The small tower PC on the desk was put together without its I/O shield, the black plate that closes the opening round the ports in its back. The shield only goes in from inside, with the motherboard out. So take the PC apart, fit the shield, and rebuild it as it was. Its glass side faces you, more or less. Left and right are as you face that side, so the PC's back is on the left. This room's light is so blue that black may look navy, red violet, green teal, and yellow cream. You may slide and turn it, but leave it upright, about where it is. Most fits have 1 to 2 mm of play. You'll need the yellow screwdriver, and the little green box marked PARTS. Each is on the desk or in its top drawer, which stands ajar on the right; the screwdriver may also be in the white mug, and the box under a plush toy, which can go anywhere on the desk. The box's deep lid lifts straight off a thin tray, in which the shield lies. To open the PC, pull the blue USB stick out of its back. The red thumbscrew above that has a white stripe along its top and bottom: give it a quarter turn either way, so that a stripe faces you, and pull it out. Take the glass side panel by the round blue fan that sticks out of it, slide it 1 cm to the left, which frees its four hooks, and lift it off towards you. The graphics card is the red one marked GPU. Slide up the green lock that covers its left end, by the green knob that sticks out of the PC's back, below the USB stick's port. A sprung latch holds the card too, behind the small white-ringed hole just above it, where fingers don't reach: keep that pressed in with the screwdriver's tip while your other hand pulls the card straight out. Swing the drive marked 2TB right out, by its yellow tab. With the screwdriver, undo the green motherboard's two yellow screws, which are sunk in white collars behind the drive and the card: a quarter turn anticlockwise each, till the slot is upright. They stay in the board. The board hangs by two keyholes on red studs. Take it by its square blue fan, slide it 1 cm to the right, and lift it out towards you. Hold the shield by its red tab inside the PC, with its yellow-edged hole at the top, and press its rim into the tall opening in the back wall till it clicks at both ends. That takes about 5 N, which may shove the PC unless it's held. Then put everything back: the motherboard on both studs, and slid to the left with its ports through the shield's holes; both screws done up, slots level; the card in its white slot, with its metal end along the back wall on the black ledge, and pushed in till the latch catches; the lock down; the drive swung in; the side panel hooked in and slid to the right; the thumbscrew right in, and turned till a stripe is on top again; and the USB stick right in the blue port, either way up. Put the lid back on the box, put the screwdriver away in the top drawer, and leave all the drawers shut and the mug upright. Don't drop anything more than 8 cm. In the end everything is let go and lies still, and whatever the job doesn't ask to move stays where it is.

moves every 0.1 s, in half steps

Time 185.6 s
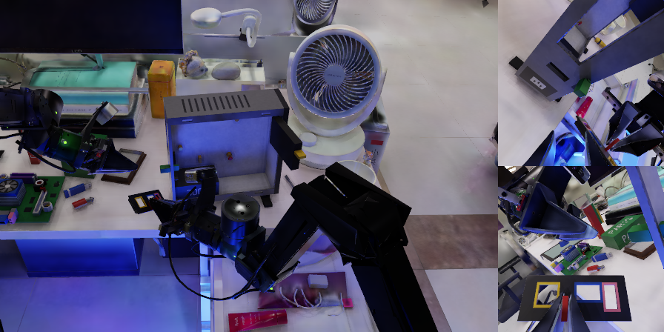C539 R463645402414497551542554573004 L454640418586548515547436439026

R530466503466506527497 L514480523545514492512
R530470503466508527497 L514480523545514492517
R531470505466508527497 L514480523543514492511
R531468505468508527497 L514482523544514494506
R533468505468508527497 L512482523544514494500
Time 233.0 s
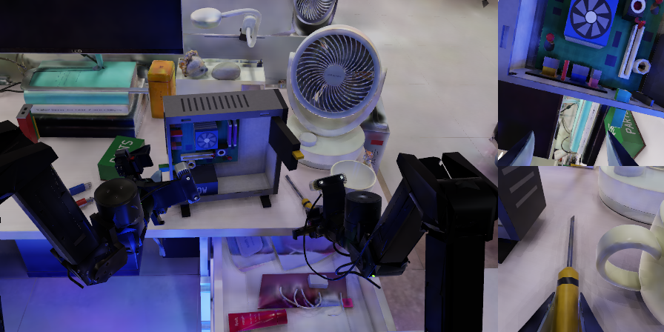C539 R542672426465540585592501538018 L461634417507499600529596499059

L464512499497506470500
L456518504495506468500
L460516506495506472500
R500490498 L465516511495508472500
R500478498 L459518516495508468500
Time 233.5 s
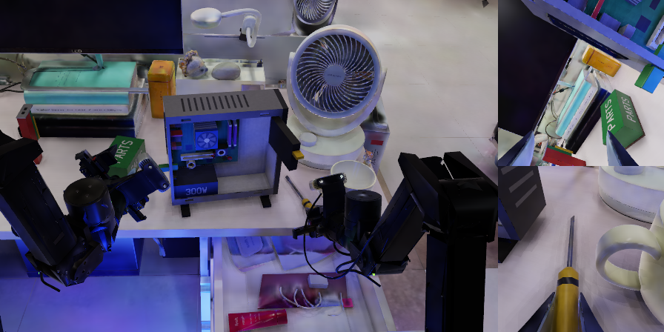C539 R542671426465542584592501538018 L447635419503499600549587499059

R500474500 L463520515495506472500
R498466502 L463522517493506472493
R498464502 L458526522493508469493
R498466502 L462526522491506473495
R498478504 L466526525491508471485
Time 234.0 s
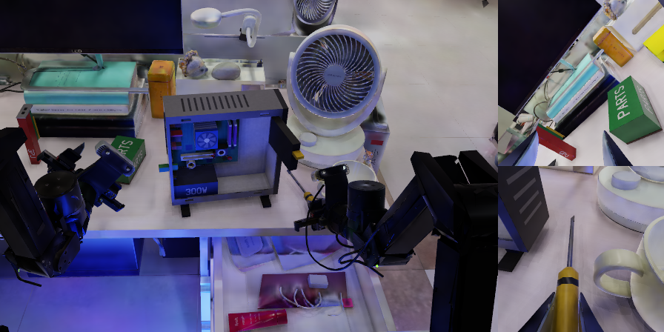C539 R542666425465542584592501538018 L433637424498500600567574502049

R498488504 L463526530491508469486
R498490504 L464530525491506471492
R499488506 L466532525491508471500
R499488506 L461530530491508469500
R498488504 L464530527489508471500
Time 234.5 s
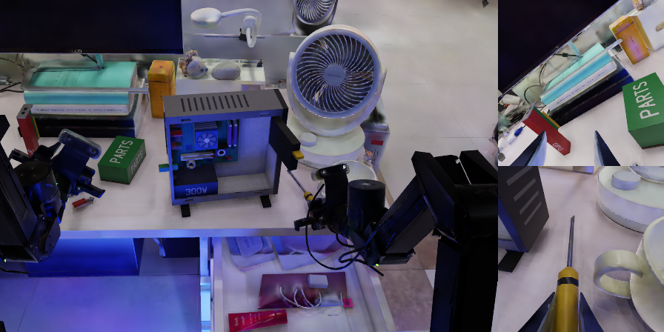C539 R542666425465542583592501538018 L418640431494502600582557504038

R498490504 L466532527489508469500
R498492504 L463534530489508467500
R498494502 L466532527489506471500
R498496502 L466532527489506469500
L461534530489508467500
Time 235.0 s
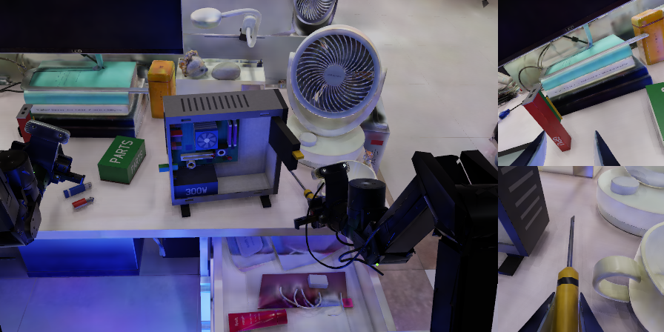C539 R542665426465541584592501538018 L405643438492506599592538505038

L464534525489506469500
L466534525489506469500
L468534527489508467500
L466532525489508469500
L491530515492508479500
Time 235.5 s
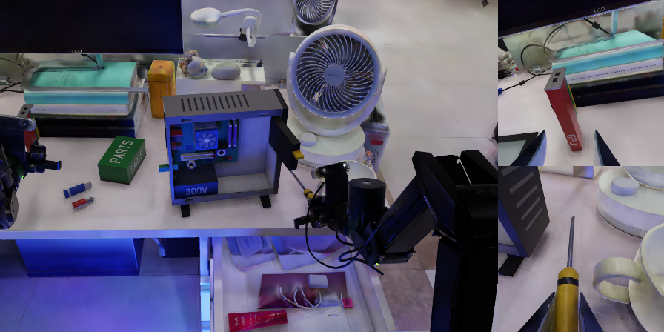C539 R542664426465541584592501538018 L392646444490511599598518508038

L499528512492510483500
L497524512492510483500
L493522513492508483500
L497524510493508485500
L503526510493510485500
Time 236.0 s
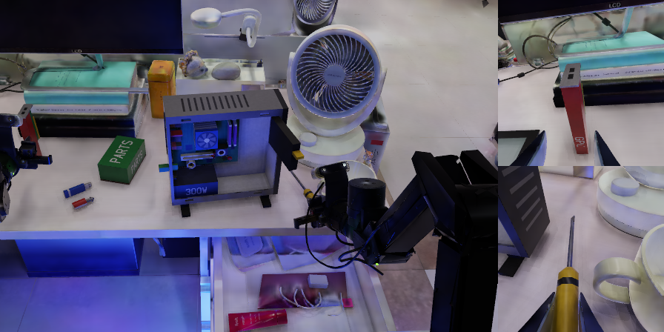C539 R542664426465541584592501538018 L387647447490513599599509509038

L505522508493510487500
L505522508493508489500
L507522507493508489500
L507522507493510489500
L511520505495510490500
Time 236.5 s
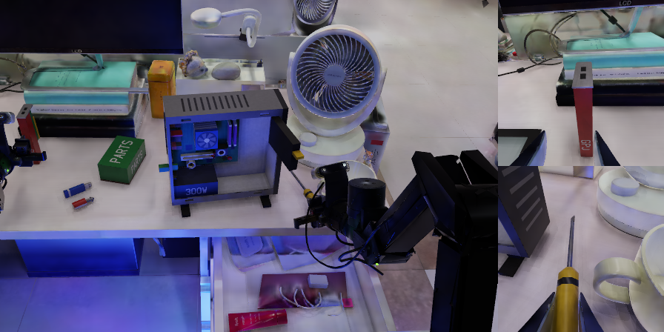C539 R542664426465541584592501538018 L384648448490515598599504509038

L514520503495510492500
L518518500495510494500
L520514502495510494500
L518514502495510494500
L518514502496510496500
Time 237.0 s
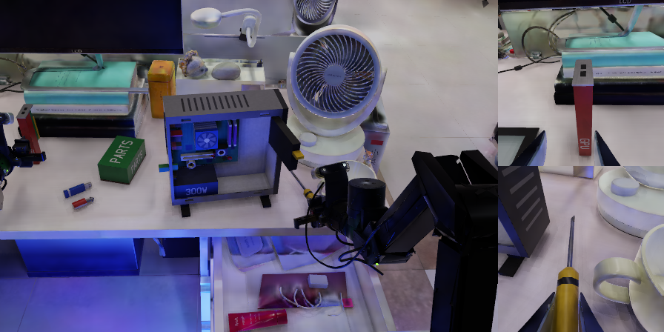C539 R542664426465541584592501538018 L385649449492516598600502508038

L514512501496508496500
L508510499
L506506499
hold
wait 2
R498486474505502489490
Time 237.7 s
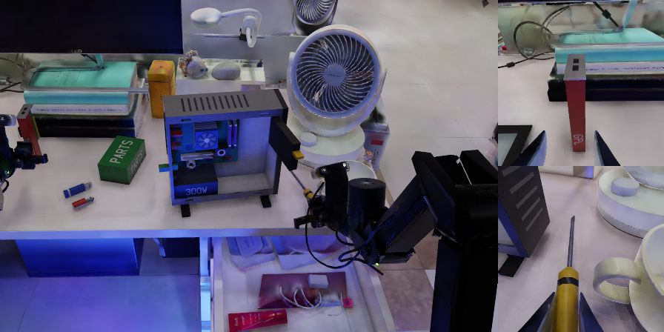C539 R542664425465541584592500538018 L386650449495518598600501505038

R497472448508506481490
R496460436510508475490
R502474460506508481490
R491470451506510475490
R479462428507512467490
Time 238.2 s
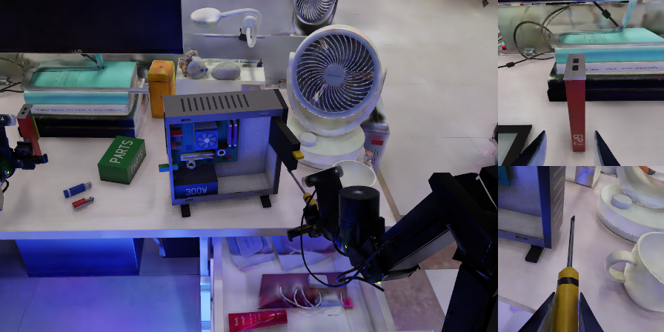C539 R538655412475539588592483534018 L386650449495518598600501505038

R457442426510512461490
R456442438510516459490
R443440453508514457490
R441432467510516455490
R438428484510516455490
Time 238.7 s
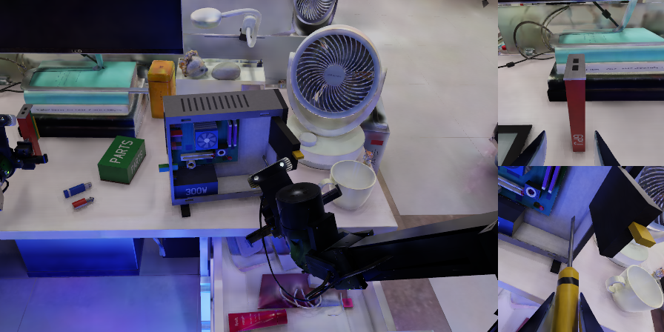C539 R521637401491534594585453525018 L386650449495518598600501505038

R437428494510514453490
R440432508508514455490
R443440515508512457490
R474468519503510470490
R496492516501508484490
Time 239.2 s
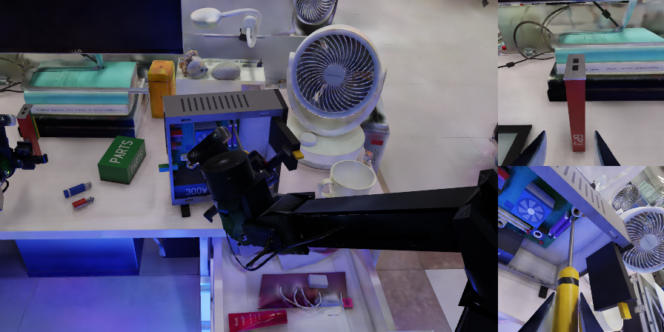C539 R506623404503528596571432517018 L386650449495518598600501505038

R510504517499506490490
R510504517499504494490
R505500516
R501498516
R501500514
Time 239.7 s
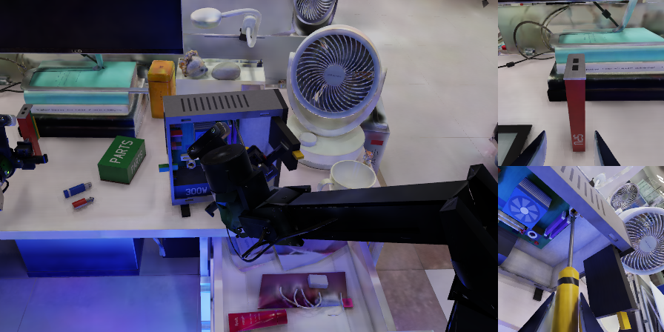C539 R506623407505528596570430517018 L386650449495518598600501505038

R503500510
R503500506
R504500504
R504502502
R504502502
R504500502
R506500501
R504500502
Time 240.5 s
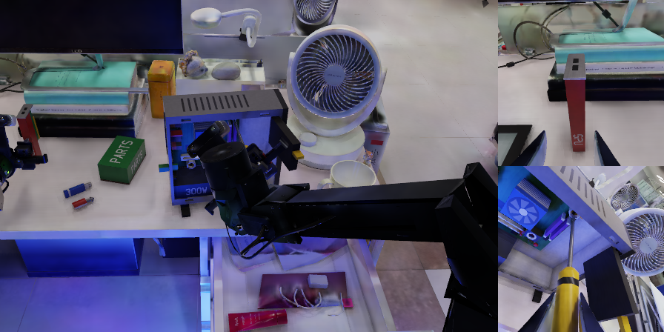C539 R506623408505528596570430516018 L386650449495518598600501505038

hold
hold
hold
hold
hold
R498502504500502500490
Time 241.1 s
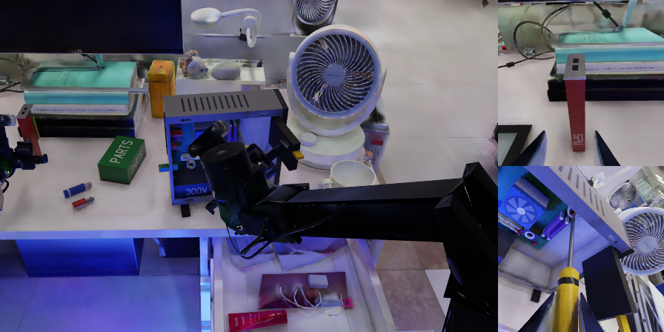C539 R507623408506528596569430516018 L386650449495518598600501505038

R497502510498502502490
R497502512498504504490
R497502512499502506490
R497502510
R497502510
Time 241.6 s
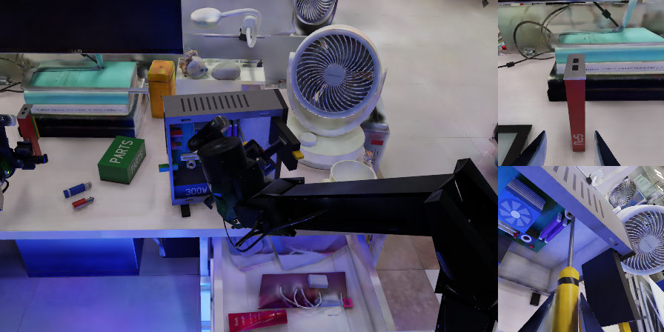C539 R506623411508528596571431514018 L386650449495518598600501505038

R495502509
R495502509
R495500509
R495500509
R495502507
